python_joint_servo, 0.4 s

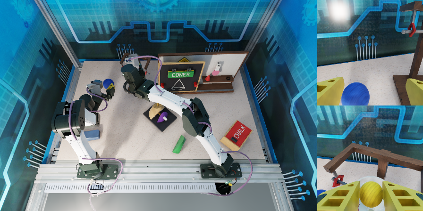R joints 51 134 122 -8 42 12, 485 127 256, 95 14 -27, 15 -99 2, 25. L joints 11 109 31 79 24 0, 446 298 157, 96 -29 2, -29 -96 -1, 72. Camera -158 -4 961, 50 0 -87, -1 -100 -1
right.servo_j([0.884, 2.337, 2.126, -0.138, 0.727, 0.214])
right.gripper.move(0.025)
left.servo_j([0.186, 1.906, 0.542, 1.382, 0.426, -0.004])
left.gripper.move(0.072)

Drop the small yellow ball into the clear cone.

right.servo_j([0.873, 2.384, 2.175, -0.128, 0.719, 0.208])
right.gripper.move(0.021)
left.servo_j([0.186, 1.906, 0.542, 1.380, 0.427, -0.004])
